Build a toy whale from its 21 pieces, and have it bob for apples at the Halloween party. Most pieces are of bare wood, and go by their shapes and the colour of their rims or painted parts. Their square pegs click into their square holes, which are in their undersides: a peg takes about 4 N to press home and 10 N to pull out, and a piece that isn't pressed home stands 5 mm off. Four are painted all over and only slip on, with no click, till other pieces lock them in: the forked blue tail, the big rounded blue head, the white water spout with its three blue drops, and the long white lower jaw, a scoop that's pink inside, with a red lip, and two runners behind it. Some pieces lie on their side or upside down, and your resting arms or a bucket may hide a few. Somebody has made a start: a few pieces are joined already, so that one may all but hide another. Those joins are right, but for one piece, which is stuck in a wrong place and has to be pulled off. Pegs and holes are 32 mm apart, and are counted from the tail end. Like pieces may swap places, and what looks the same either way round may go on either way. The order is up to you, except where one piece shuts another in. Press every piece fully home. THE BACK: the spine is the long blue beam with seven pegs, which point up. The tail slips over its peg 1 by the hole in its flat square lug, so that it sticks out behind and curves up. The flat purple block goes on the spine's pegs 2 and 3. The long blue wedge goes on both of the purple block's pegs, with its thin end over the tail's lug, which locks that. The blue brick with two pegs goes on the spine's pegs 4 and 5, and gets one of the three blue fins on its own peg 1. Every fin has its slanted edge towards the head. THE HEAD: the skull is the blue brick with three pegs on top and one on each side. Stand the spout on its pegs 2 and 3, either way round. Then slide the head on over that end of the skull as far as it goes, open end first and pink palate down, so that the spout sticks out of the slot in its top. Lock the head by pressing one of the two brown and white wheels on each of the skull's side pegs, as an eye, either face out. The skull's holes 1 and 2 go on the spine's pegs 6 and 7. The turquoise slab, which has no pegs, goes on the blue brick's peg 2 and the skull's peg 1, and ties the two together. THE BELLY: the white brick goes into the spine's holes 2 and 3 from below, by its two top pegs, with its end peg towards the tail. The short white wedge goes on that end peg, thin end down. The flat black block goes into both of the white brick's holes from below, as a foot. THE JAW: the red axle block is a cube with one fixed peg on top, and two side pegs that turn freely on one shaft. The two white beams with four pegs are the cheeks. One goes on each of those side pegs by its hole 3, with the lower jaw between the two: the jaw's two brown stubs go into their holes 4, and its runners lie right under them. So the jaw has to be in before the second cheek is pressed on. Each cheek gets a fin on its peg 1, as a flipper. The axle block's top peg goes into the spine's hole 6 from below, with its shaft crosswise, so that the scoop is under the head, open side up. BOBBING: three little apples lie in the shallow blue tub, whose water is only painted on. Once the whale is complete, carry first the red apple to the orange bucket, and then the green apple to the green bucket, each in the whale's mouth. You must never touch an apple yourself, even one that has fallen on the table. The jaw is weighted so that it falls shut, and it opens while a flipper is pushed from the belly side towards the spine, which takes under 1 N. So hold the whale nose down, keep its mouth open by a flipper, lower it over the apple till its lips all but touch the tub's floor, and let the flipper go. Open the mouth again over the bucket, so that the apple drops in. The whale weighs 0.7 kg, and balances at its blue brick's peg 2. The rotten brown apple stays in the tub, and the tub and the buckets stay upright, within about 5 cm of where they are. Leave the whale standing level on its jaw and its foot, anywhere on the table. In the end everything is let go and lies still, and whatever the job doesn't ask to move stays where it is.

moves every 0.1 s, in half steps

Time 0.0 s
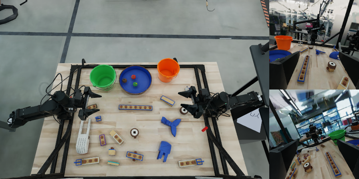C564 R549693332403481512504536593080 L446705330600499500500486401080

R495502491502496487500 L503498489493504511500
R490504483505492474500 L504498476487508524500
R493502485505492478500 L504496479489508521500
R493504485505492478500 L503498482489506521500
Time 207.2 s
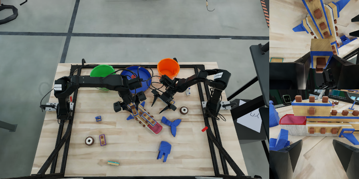C564 R523746331437541434426495568062 L492724324534583456591483538031

L501494529491462517490
L503492528492466514490
L501494525492470514490
L502494522494472513490
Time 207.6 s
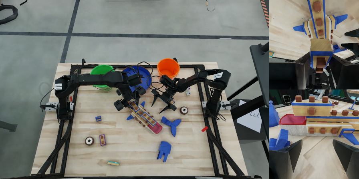C564 R523746331437541434426495568062 L492722329535585461581494559031

L501496521495474510490
L501496518495476508490
L501496513495482508490
L501496513497486507490
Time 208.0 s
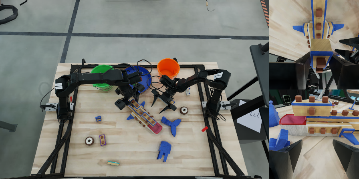C564 R523746331437541434426495568062 L492721332536586463571500571031

L501496509498490504490
L499500505498494501490
hold
hold
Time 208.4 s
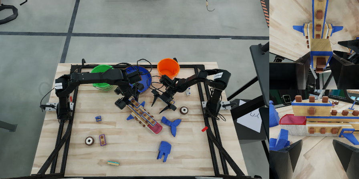C564 R523746331437541434426495568062 L492721333536586464568502573031

hold
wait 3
L512518493
L527556479
L530568473
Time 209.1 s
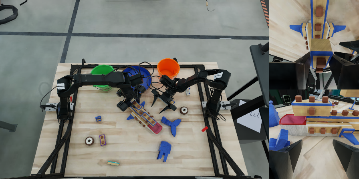C564 R523746331437541434426495568062 L495727330536586464569502573031

L516540484
L504510495
hold
hold
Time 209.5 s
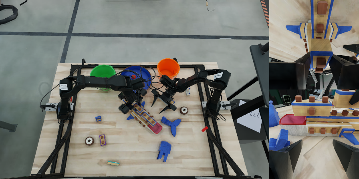C564 R523746331437541434426495568062 L497731329536586464568502573031

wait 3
L503504498
L509512492
L512514488
L509508492
hold
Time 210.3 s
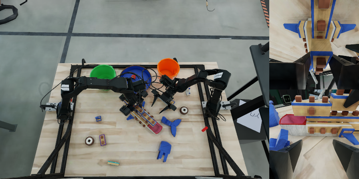C564 R523746331437541434426495568062 L498733327536586464569502573031

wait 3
L501504502
L500508500
L500512500
L500516500
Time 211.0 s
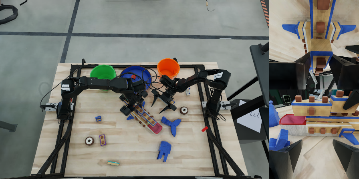C564 R523746331437541434426495568062 L498734327536586464568501573031

L500514500
L498514501501498502490
L494514501500498504490
L492514502
